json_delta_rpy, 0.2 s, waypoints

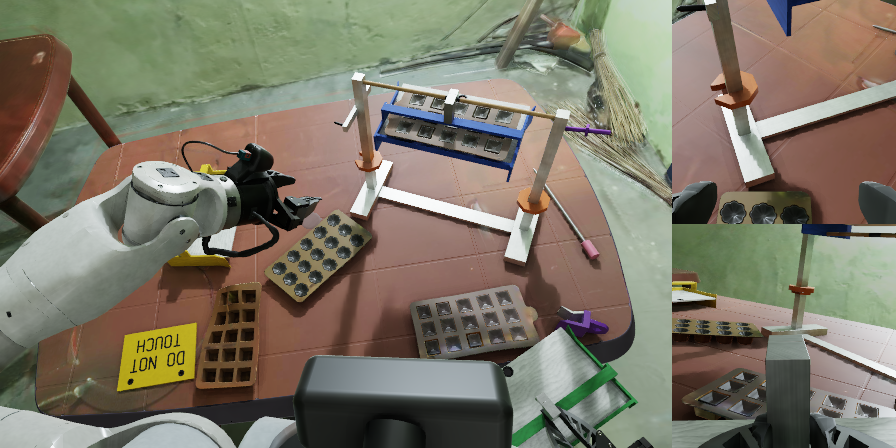R 159 -203 101, 82 57 -6, 57 -81 13, 14. L 444 172 266, 59 -49 -64, -65 -76 -1, 59. Camera -4 -11 851, 54 17 -82, 9 -99 -14

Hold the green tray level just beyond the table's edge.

{"right": {"position": {"x": -14.2, "y": -0.3, "z": -28.3}, "rotation": {"roll": 1.4, "pitch": 1.0, "yaw": -9.5}, "grip": 0.00}, "left": {"position": {"x": 0.0, "y": -0.3, "z": -0.2}, "rotation": {"roll": 0.0, "pitch": 0.1, "yaw": 0.0}}}
